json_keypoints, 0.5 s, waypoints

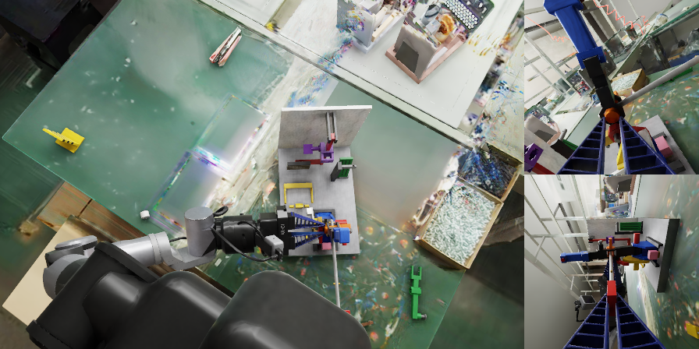R 174 -152 152, 82 57 2, 1 1 -100, 10. L 319 -11 154, 56 -83 0, -69 -47 -55, 20. Camera 118 25 1130, 24 15 -96, 53 -85 0
{"right": {"points": [74.8, -219.8, 149.9, 173.6, -152.1, 166.7, 174.0, -151.9, 136.8]}, "left": {"points": [251.2, 87.9, 153.5, 304.9, -20.7, 143.2, 332.3, -2.0, 164.8]}}

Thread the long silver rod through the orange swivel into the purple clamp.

{"right": {"points": [119.7, -189.3, 151.1, 218.6, -121.7, 163.1, 218.9, -121.6, 143.2]}, "left": {"points": [251.4, 88.0, 153.4, 307.1, -19.2, 144.9, 330.1, -3.5, 163.0]}}
